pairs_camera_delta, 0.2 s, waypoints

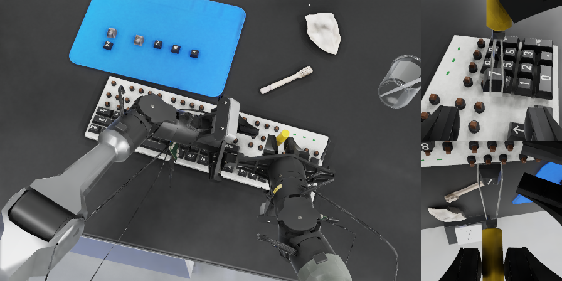R 121 5 911, -1 -58 81, -99 -13 -10, 14. L 75 12 983, 86 24 44, -12 95 -29, 40. Camera 990, 0 -36 -93

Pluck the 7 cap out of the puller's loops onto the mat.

R: position x=+6 y=+0 z=+2 rotation rx=-0.3 ry=-0.2 rz=+1.5 grip=-14 | L: position x=+7 y=-1 z=-10 rotation rx=-0.8 ry=+2.4 rz=-0.5 grip=+1
